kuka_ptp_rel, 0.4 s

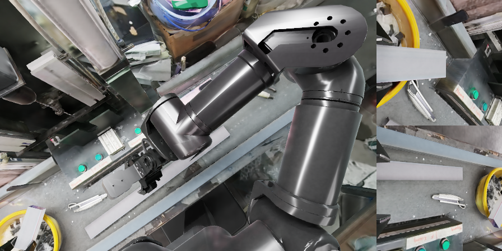R joints 68 -137 -58 -142 -90 28 -3, 247 21 161, -1 62 -79, 100 2 0, 69. L joints 77 51 63 -126 40 26 -50, 278 427 120, 47 -50 -73, -71 -70 3, 50. Camera 199 -150 759, 16 -11 -98, -55 -83 0

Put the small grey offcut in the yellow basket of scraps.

R: GRIP(70.3)
L: PTP_REL {A1 4.28, A2 -3.46, A3 3.62, A4 4.27, A5 1.69, A6 -2.06, A7 2.10}
L: GRIP(28.8)
